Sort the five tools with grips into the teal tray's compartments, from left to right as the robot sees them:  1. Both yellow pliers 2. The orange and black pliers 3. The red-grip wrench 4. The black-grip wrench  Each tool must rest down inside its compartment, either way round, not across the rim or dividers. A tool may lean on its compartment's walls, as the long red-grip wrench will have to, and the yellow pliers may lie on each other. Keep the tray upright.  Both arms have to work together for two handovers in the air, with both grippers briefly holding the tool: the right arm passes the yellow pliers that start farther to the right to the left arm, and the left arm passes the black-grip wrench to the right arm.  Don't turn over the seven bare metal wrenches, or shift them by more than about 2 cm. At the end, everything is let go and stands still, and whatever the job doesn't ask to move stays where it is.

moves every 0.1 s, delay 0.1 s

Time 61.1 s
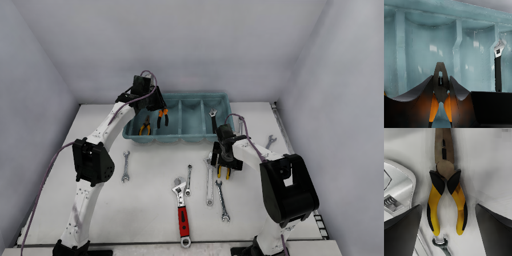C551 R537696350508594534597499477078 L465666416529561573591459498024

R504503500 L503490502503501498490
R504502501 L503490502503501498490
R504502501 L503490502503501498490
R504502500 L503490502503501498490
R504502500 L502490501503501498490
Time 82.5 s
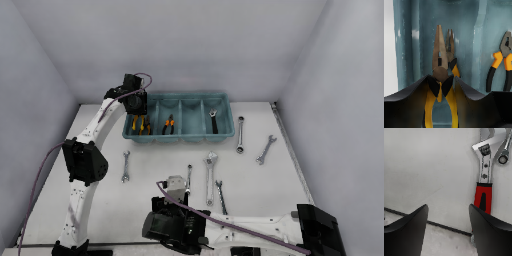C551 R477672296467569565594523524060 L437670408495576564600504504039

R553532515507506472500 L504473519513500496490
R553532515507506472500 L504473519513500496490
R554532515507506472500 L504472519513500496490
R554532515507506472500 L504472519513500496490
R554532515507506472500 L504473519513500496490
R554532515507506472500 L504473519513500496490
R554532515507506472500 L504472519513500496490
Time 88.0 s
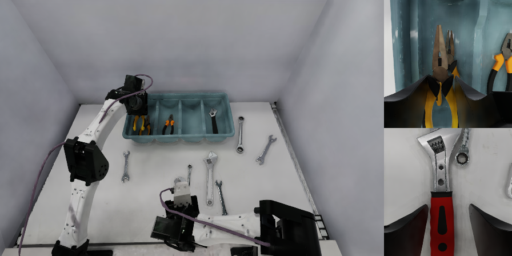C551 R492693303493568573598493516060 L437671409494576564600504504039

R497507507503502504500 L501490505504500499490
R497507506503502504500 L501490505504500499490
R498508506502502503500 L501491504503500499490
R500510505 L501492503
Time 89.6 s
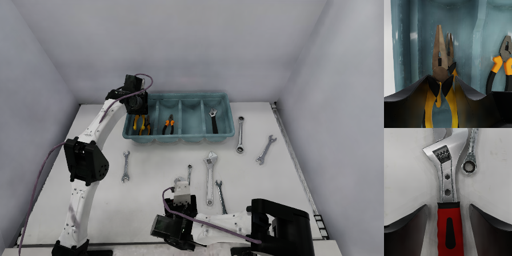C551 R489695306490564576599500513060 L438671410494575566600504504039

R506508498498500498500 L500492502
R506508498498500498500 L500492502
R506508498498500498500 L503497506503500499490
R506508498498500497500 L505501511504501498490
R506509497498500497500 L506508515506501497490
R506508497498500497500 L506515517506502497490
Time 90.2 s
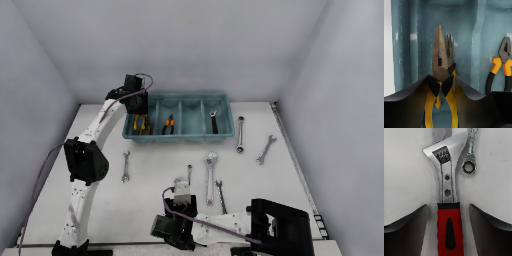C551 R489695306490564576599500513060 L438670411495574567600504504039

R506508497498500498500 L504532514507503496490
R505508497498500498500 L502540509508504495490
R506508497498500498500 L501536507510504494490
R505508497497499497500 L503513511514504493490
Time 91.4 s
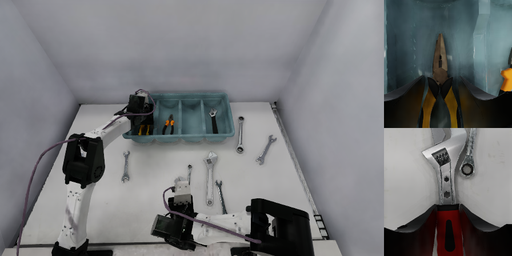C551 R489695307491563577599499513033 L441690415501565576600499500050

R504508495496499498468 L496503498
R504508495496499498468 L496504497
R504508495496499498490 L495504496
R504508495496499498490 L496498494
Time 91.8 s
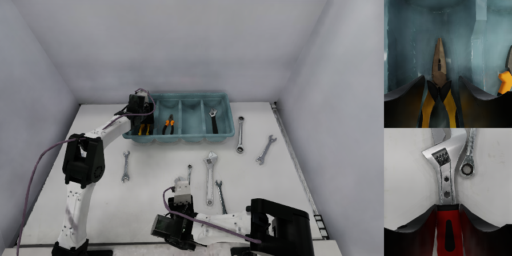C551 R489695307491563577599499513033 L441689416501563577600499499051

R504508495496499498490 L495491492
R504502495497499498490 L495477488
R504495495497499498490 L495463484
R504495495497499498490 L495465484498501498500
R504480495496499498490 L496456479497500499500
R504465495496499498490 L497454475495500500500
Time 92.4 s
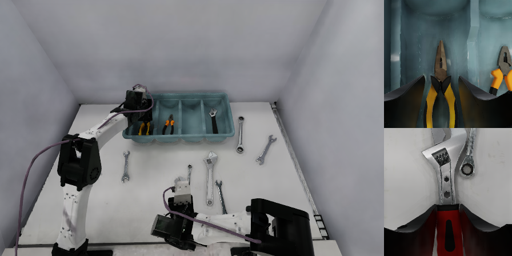C551 R490695307491563577599499513033 L440679414502562579600498499051

R503445495497499498490 L498451466493500501500
R498427499 L497442462493499501500
R491418503503500505490 L499448460495499500500
R487430506506501509490 L500464468495499500500
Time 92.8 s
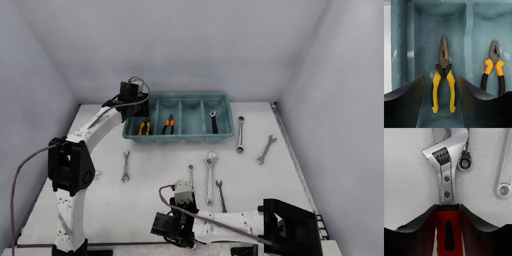C551 R494688304497570571598490514033 L440665408501564577600499499051

R491439507506501508490 L499480471495499500500
R495448506506501507490 L497496473493498500500
R494447506506501507490 L497501474492498501500
R489444507507501510490 L497501474493498500540
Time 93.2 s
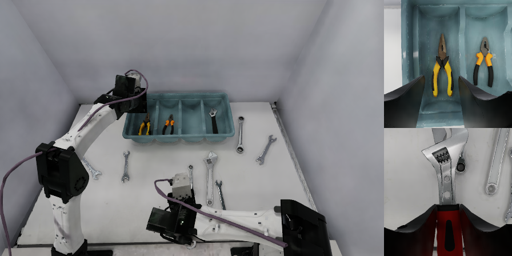C551 R494679304498571571598488515033 L441655402501563577600500499051

R487444508507501512490 L498500476494498500540
R488447508507501512490 L498502478495498500530
R489451508507501511490 L497504480495498500500
R490453508507501511490 L497506482495499500500
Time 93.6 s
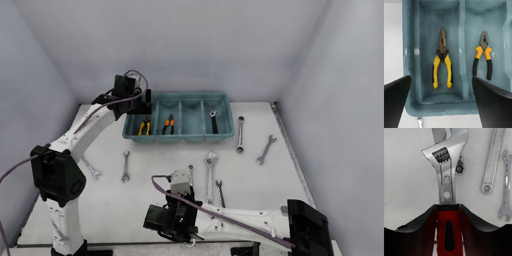C551 R493673304498571570598488515033 L441654399500564577600500499091

R489454508507501511490 L497506483495499500500
R489454508507501512490 L497505484496499499500
R489454508508501512490 L498504484496499499500
R489457508508501512490 L498503486496498499500
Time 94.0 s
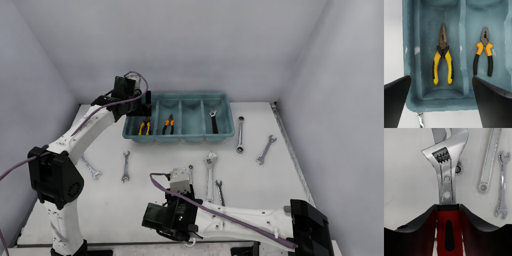C551 R493670304499571570598488515033 L441654396500565576600501499091

R489460508508501512490 L499502489497498499500
R489461508508501513490 L498504490497499499500
R488462508508501513490 L498504490497499499500
R488462508508501513490 L498504490496499499500
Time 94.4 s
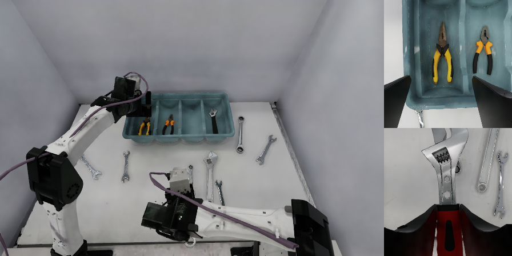C551 R493670304499571570598487515033 L441654395500565576600501500091

R488462508508501513490 L498503491497499499500
R488461508508501513490 L498503491497499499500
R488462508508501513490 L498503491497499499500
R487462508508501513490 L498503491497499499500
R487461508508501513490 L498503491497499499500
R487462508508501513490 L498503492497499499500
R487462508508501513490 L498503494
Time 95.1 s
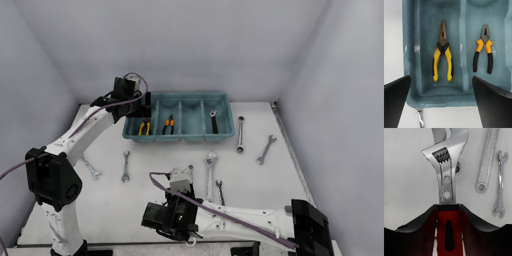C551 R494670304499571570598487515033 L441654394500566575600500500091

R487462508508501513490 L499503496
R487462508508501513490 L499504497
R487462508508501513490 L499504498
R487462508508501513490 L499503498
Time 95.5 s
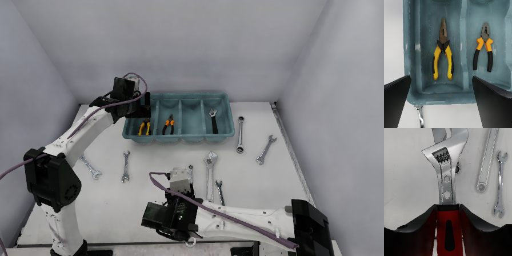C551 R494670304499571570598487515033 L441654394500566575600500501091

R487462508508501514490 L500503498
R488465508508501513490 L500503498
R492473507507501509490 L499503498
R494483507506501506490 L500503498
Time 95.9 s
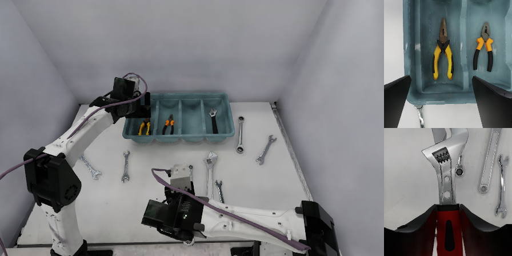C551 R492664304494570571599493515033 L441654394500567575600500501091

R495487507506501504490 L499503498
R495487507506501504490 L500503498
R495487507506501504490 L500503498
R495487507506501504490 L499503498
R495487507506501504490 L499503498
R495487507506501504490 L500503498
R495487507506501504490 L500503499
R495487507506501504490 L500503499
R495488507505501504490 L500502499
R495488506505501504490 L500502499
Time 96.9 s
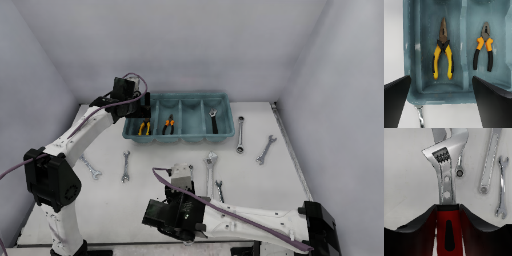C551 R492663304494569572599494514033 L441654393500567575600500501091

R496491505504501503490 L500502499
R497493503503501502490 L500502499
R498495502 L500502499
R498495502 L500502499
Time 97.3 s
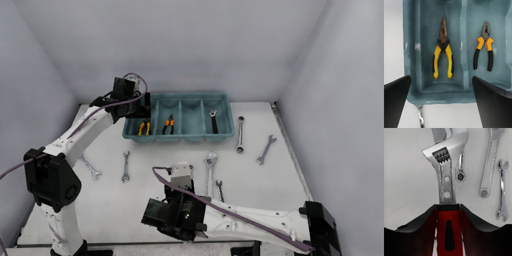C551 R491661305493567574599495513033 L440654393499567574600500501091

R498496502
R498497501
R498497501
R498497501
R498497501
R498497501
R496496503
R491493510500501502490
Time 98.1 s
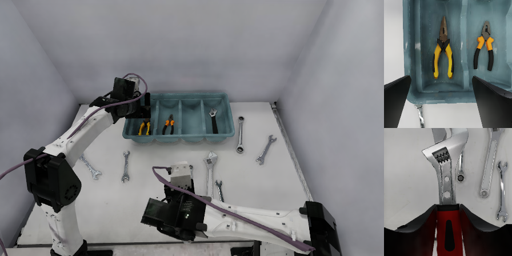C551 R491661306493566574599495513033 L440654393499567574600500501091

R483490522
R475487537499502502490
R469489554498502501490
R465492567497500501490
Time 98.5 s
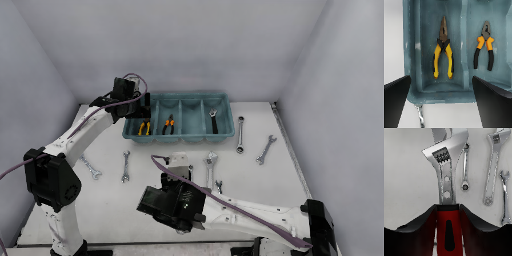C551 R487654313493564577600500509033 L440654393499567574600500501091

R464492579497498502490
R467489591499496503490
R473486603501495504490
R483485613504494504490
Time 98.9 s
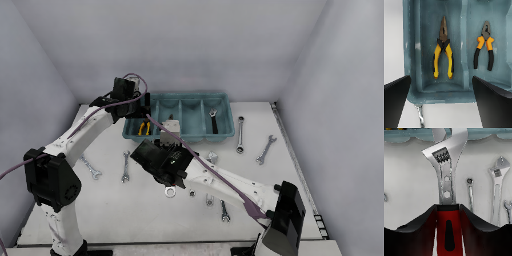C551 R480648340498562578600501501033 L440654393499567574600500501091

R495485618507493503490
R508486619509492502490
R518486614511491501490
R524484606512490500490
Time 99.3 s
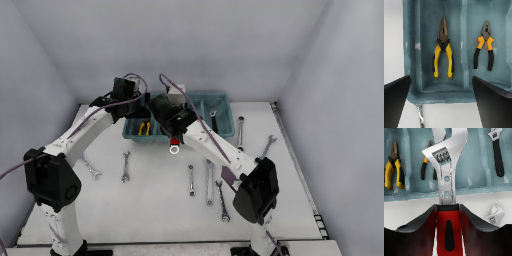C551 R486642377503556583600501496033 L440654393499567574600500501091

R526484594513490500490
R523483579513489500490
R515485562512489500490
R503487543510488501490
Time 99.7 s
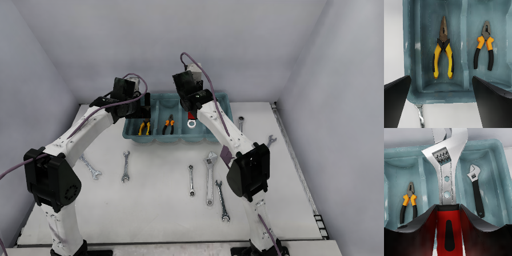C551 R502640404508549587600496493033 L440654393499567574600500501091

R489489527508488503490
R478491516507487505490
R475491513506488506490
R476491513506489507490
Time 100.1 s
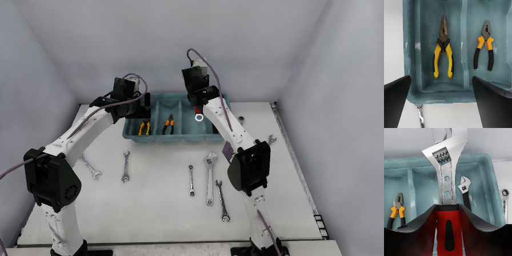C551 R507639410509547588600492494033 L440654393499567574600500501091

R477491512506490507490
R477493512506490507490
R478494511506490506490
R478494511506490506490
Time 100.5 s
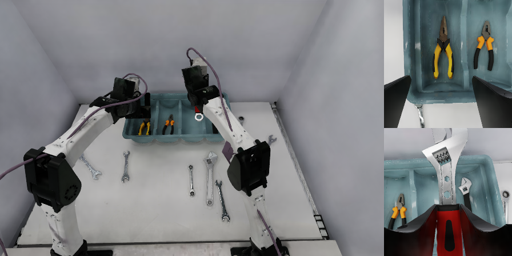C551 R507638411508546588600493495033 L440654393499567574600500501091

R478494511505490506490
R478495511505490506490
R478495510505490507490
R478496510505490507490
R478495510505490507490
R478495510505491506490
R479496510505491506490
R479496510505491506490
R479495510505491506490
R479495510505491506490
R479495510505491506490
R500500500500500500490
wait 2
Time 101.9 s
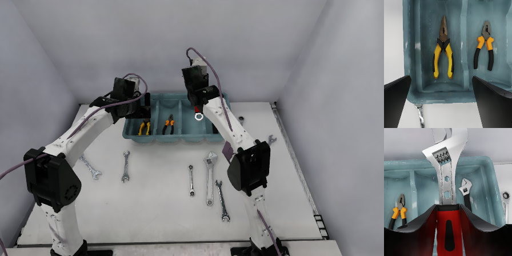C551 R507638411508546588600492495033 L440654393499567574600500501091

R497498502
R494496503502498503490
R494495504502498503490
R494495504502498503490
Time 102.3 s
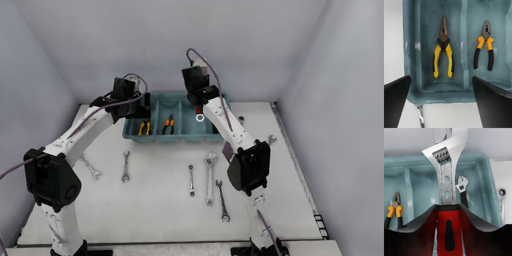C551 R508639410510547588599490494033 L440654393499567574600500501091

R489495506502498503490
R484497509502498503490
R478502506502498502490
R475510502500497502490
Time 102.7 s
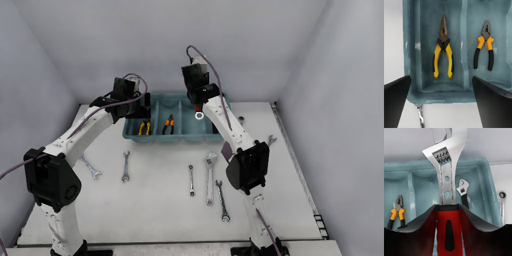C551 R507636411510545589599491493033 L440654393499567574600500501091

R476524507499497502490
R478533518500497503490
R485529520501498504490
R487531525503498505490
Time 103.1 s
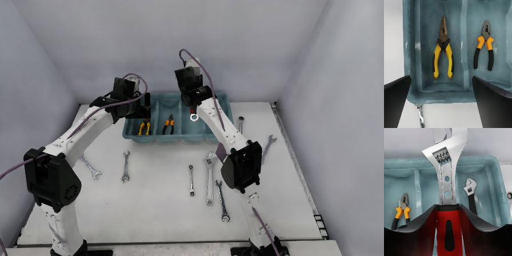C551 R501642412508546588599490496033 L440654393499567574600500501091

R486528527504497507490
R485522528506496508490
R484531531506495508490
R484539531504495508490
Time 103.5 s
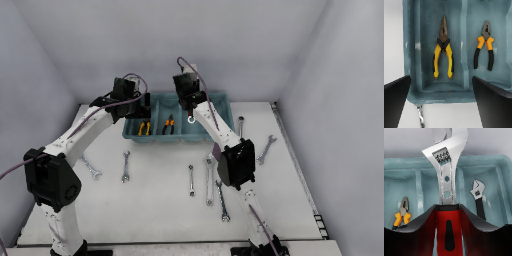C551 R498651417508546589599491496033 L440654393499567574600500501091

R486530526504495507490
R488532519504494507490
R489528512505494508490
R490516509506494508490
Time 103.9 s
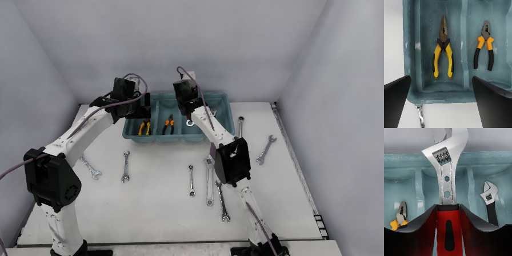C551 R497664422506546588600492497033 L440654393499567574600500501091

R492507505506494508490
R492489506510495510490
R492483506512495511490
R493481503510495510490
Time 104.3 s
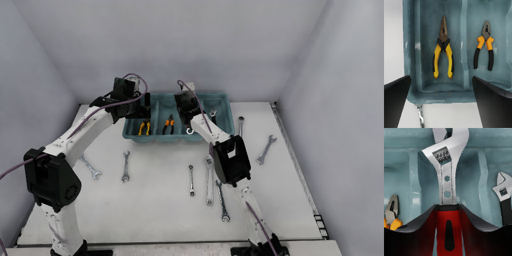C551 R496678422504548588600492499033 L440654393499567574600500501091

R494477502508495509490
R494478501506495508490
R494480500505495507490
R495482498505495507490
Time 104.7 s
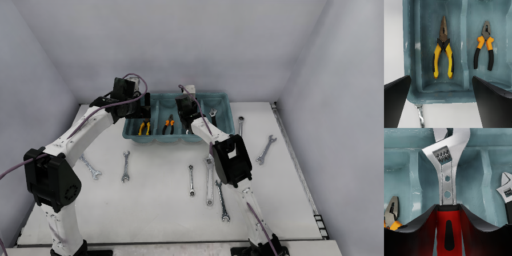C551 R496680422503544590600495499033 L440654393499567574600500501091

R495482498504495507490
R495484497504495507490
R495485496503495506490
R495484496503495506490
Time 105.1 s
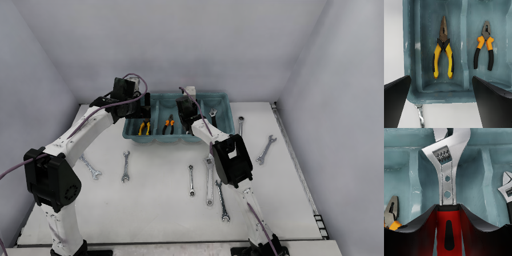C551 R496681422502543590600496499033 L440654393499567574600500501091

R495483497502495506490
R494481498502495506490
R494481498502495506490
R495481498502495506490
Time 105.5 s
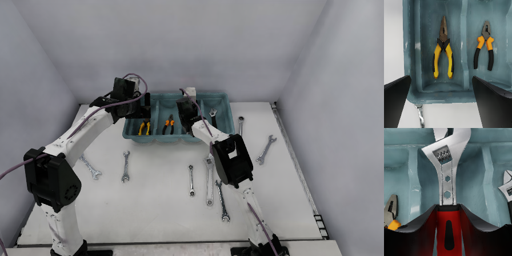C551 R496682421502543590600496499033 L440654393499567574600500501091

R495481498502495506490
R494481498502495506490
R494481498502495505490
R494481498502495506490
R495481498502495506490
R495481498502495506490
R494481498502495505490
R494481498502495505490
R495480498502495506490
R500500500500500500490
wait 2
R501499501
R501499501
hold
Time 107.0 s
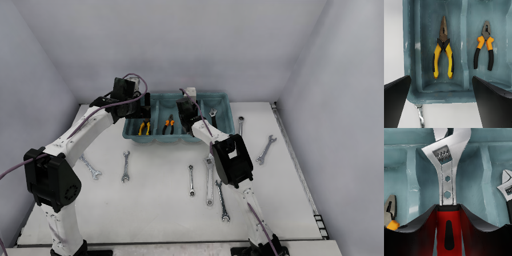C551 R496682421503543590600495499033 L440654393499567574600500501091

R501499499499498502490
R503500496498497503490
R504501494497496504490
R506502491496494505490
R507503490495493505490
R507501490495493506490
R504500492496494506490
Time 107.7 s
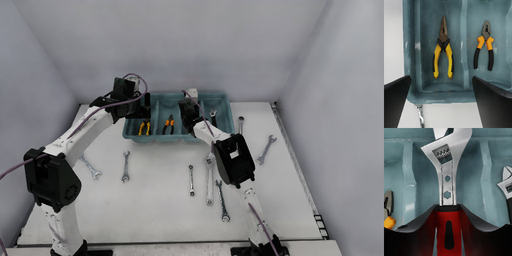C551 R498684420501544590600497501033 L440654393499567574600500501091

R501503493496495505490
R500505494497496504490
R500507494497496504490
R500507494497496504490
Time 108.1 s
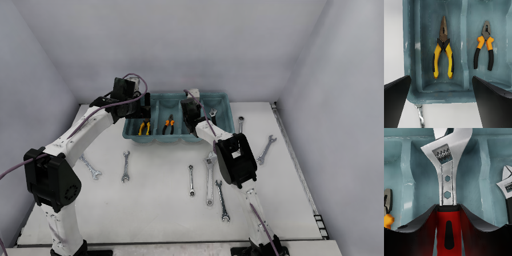C551 R499684420499545589600498502033 L440654393499567574600500501091

R500507494497496504490
R500507494497496503490
R500507494496496503490
R500507494496496503490
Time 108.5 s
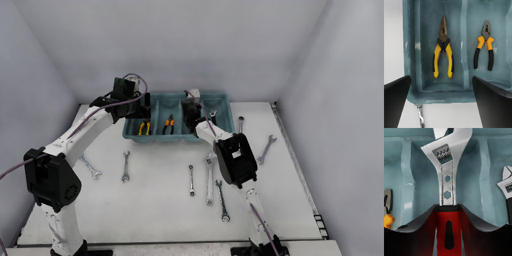C551 R499684420498545589600499503033 L440654393499567574600500501091

R500507494496496503490
R500507494496496503490
R500507494496496503490
R500507494496496503490
R500507494496497503490
R500507494497497502490
R499506494497498500490
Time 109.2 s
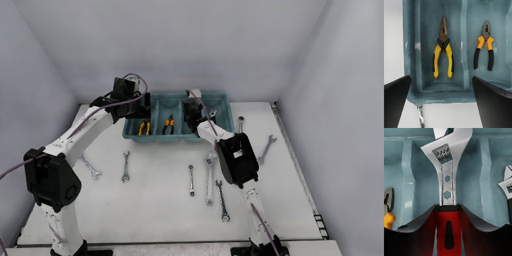C551 R499684420495546589600502505033 L440654393499567574600500501091

R499507495
R499506495
R499506495
R499506495
R499506495
R499506495
R499506495
R499506496
R499506496
